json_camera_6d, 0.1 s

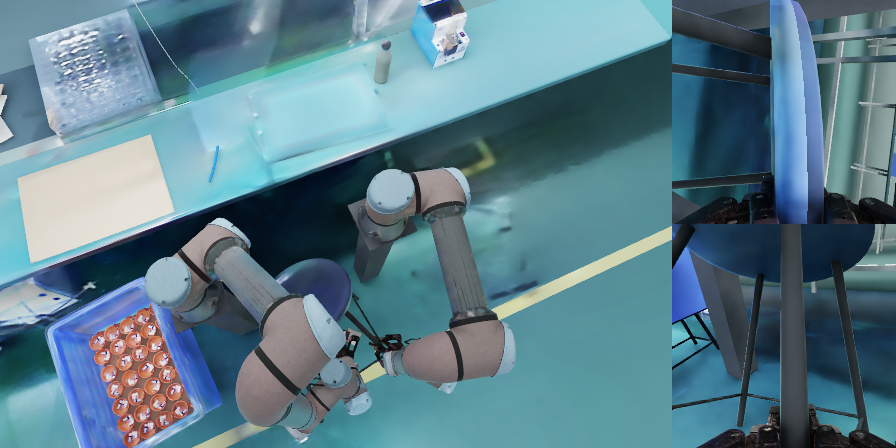R 144 442 1558, -76 -27 59, 55 -75 37, 22. L -42 321 1378, -34 -58 74, -30 -68 -67, 33. Camera 1962, 0 -32 -95
{"right": {"position": [0.144, 0.442, 1.558], "rotation": [-0.342, -0.609, -0.715, 0.551, -0.747, 0.373], "gripper": 0.022}, "left": {"position": [-0.042, 0.321, 1.378], "rotation": [-0.892, 0.449, -0.056, -0.298, -0.677, -0.673], "gripper": 0.033}}

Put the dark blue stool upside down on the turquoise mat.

{"right": {"position": [0.152, 0.447, 1.536], "rotation": [-0.381, -0.649, -0.659, 0.562, -0.728, 0.393], "gripper": 0.000}, "left": {"position": [-0.040, 0.317, 1.372], "rotation": [-0.889, 0.456, -0.034, -0.343, -0.716, -0.608], "gripper": 0.000}}
